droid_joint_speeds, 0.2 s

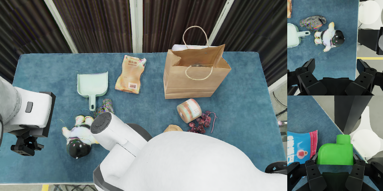R joints 20 15 22 -144 -16 131 134, 264 -31 46, -26 -37 -89, -82 57 0, 59. L joints 0 -41 -1 -154 0 113 45, 330 248 317, 0 0 -100, -100 0 0, 85. Camera 213 -29 866, 38 2 -93, 3 -100 -1

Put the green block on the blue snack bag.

[0.00, 0.00, 0.00, 0.00, 0.00, 0.00, 0.00, 0.00, 0.00, 0.00, 0.00, 0.00, 0.00, 0.00, 0.00, 0.00]
